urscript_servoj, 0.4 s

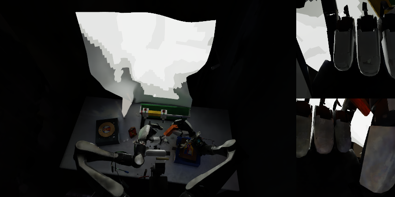R joints -63 -61 64 7 81 41, 369 -123 274, -9 56 82, -97 -25 6, 19, tips 44 94 67, 47 49 74, 26 76 7, 41 75 -8, 54 72 -21. L joints 26 -68 22 110 82 -107, 346 -58 267, 26 -95 19, 96 25 -7, 37, tips 45 -101 68, 44 -39 72, 25 -71 7, 30 -78 -18, 50 -69 -22. Camera -93 22 1288, 56 0 -83, -2 -100 -2
servoj([-1.0922, -1.0668, 1.1160, 0.1151, 1.4071, 0.7197]) # right
rq_move(205) # right
set_thumb([0.044, 0.094, 0.067]) # right
set_index([0.047, 0.049, 0.074]) # right
set_middle([0.026, 0.076, 0.007]) # right
set_ring([0.041, 0.075, -0.008]) # right
set_little([0.054, 0.072, -0.021]) # right
servoj([0.4561, -1.1872, 0.3895, 1.9191, 1.4380, -1.8658]) # left
rq_move(155) # left
set_thumb([0.045, -0.101, 0.068]) # left
set_index([0.044, -0.039, 0.072]) # left
set_middle([0.025, -0.071, 0.007]) # left
set_ring([0.030, -0.078, -0.018]) # left
set_little([0.050, -0.069, -0.022]) # left

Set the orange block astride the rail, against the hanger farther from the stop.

servoj([-1.0942, -1.0607, 1.1053, 0.1195, 1.4133, 0.7189]) # right
rq_move(255) # right
servoj([0.4581, -1.1892, 0.3901, 1.9205, 1.4393, -1.8677]) # left
rq_move(163) # left
set_thumb([0.045, -0.102, 0.069]) # left
set_index([0.044, -0.038, 0.072]) # left
